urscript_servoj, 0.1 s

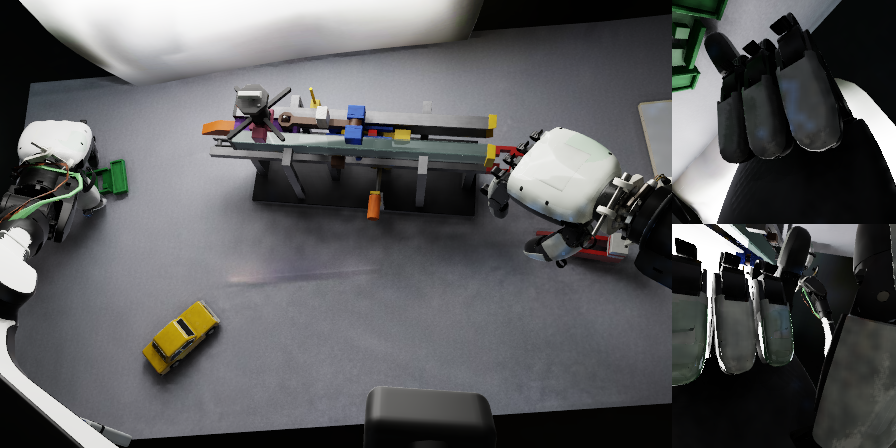R joints -24 -32 41 -58 15 -1, 345 -107 176, -46 60 -65, -74 -67 -9, 38, tips 48 104 70, 50 42 75, 23 76 8, 36 74 -7, 49 74 -22. L joints 80 -63 104 -32 -29 41, 444 535 15, 10 -33 -94, 96 29 0, 52, tips 25 -118 66, 26 -41 69, 13 -81 2, 28 -79 -10, 44 -78 -23. Camera 142 22 852, 28 12 -95, 7 -99 -11
servoj([-0.4154, -0.5553, 0.7167, -1.0158, 0.2547, -0.0224]) # right
rq_move(153) # right
set_thumb([0.048, 0.104, 0.070]) # right
set_index([0.050, 0.042, 0.075]) # right
set_middle([0.023, 0.076, 0.008]) # right
set_ring([0.036, 0.074, -0.007]) # right
set_little([0.049, 0.074, -0.022]) # right
servoj([1.4039, -1.0980, 1.8164, -0.5539, -0.5082, 0.7172]) # left
rq_move(117) # left
set_thumb([0.025, -0.118, 0.066]) # left
set_index([0.026, -0.041, 0.069]) # left
set_middle([0.013, -0.081, 0.002]) # left
set_ring([0.028, -0.079, -0.010]) # left
set_little([0.044, -0.078, -0.023]) # left

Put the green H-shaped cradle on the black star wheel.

rq_move(160) # right
set_thumb([0.048, 0.105, 0.070]) # right
set_index([0.050, 0.042, 0.076]) # right
servoj([1.4014, -1.1067, 1.8197, -0.5624, -0.5108, 0.7279]) # left
rq_move(136) # left
set_thumb([0.026, -0.116, 0.065]) # left
